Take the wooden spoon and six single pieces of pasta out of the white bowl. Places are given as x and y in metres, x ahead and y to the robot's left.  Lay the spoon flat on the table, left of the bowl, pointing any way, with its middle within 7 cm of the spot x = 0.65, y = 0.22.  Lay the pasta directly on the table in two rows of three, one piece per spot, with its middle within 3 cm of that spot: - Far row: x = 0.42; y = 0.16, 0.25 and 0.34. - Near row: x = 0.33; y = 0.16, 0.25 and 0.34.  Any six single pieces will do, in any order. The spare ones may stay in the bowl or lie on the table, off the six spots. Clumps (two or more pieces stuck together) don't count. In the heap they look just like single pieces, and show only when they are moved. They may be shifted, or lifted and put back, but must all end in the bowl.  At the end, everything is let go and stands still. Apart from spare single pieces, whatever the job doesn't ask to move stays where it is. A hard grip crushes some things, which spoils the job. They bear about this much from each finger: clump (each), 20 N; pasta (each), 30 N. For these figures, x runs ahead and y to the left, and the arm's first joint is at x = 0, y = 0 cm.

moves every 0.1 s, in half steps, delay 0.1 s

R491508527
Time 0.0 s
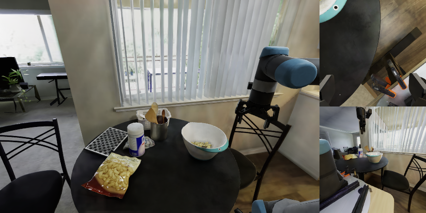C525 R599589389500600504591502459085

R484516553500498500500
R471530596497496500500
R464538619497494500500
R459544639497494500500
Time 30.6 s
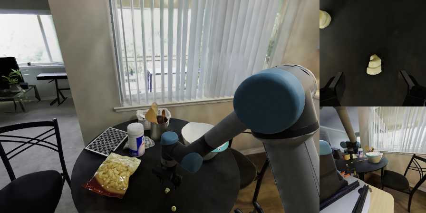C525 R513675387501600499412501548062

R520348529501482501500
R527350536500480500500
R546370562500476500500
R564388584500474500500
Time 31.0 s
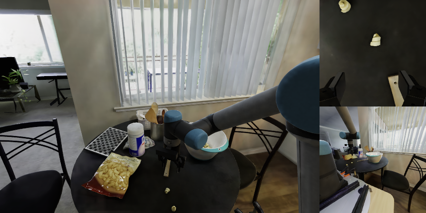C525 R517649392500600500407500537062

R585432609500472500500
R594460617501474501500
R598484624500476500500
R598488624500478500500
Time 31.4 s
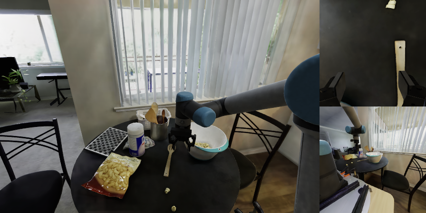C525 R532637411500600500402500521062

R597492625500476500500
R598492624500476500500
R598492624500476500500
R600494622500478500500
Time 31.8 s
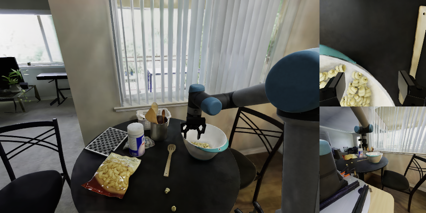C525 R549634434500600500400500506062

R591526617499476507500
R581556613498474514500
R548606580495478528500
R522634553496482537500
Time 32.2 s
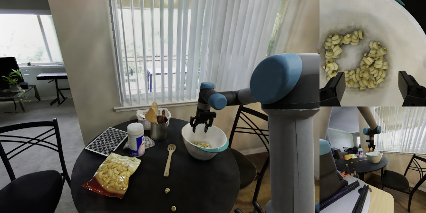C525 R565640455494600499401494490062

R500650524495488541500
R495648517494490538500
R495614506494494527500
R494586500496498519500
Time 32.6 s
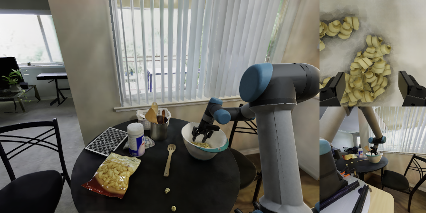C525 R565663461472596496405472483062

R498540496499500507500
R501522496
R504504498
R503504500
